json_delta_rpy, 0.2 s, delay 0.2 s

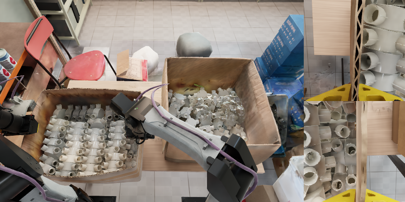R 246 35 346, 19 5 -98, -3 -100 -6, 4. L 256 448 349, 20 -6 -98, 7 -99 7, 4. Camera -15 -10 993, 53 0 -85, 1 -100 0

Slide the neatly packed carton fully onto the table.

{"right": {"position": {"x": 14.8, "y": 3.4, "z": 0.9}, "rotation": {"roll": 0.8, "pitch": -0.6, "yaw": 0.0}, "grip": 0.00}, "left": {"position": {"x": 14.1, "y": 1.4, "z": -0.7}, "rotation": {"roll": 0.4, "pitch": -0.3, "yaw": 0.5}, "grip": 0.00}}
